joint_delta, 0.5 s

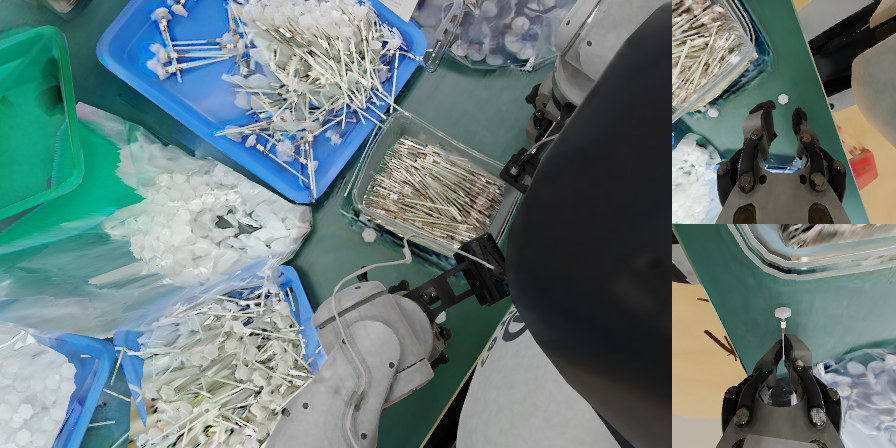R joints 33 -29 -86 -129 -49 -3 33, 170 -301 16, 0 8 -100, 100 -1 0, 1. L joints 47 -63 -8 -114 53 -35 -68, 162 -25 48, -16 -34 -93, -90 44 0, 22. Camera 200 111 1078, 11 -16 -98, -82 -57 0

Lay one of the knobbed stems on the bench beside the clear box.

R514504491495504499505515 L508487510528527498523501
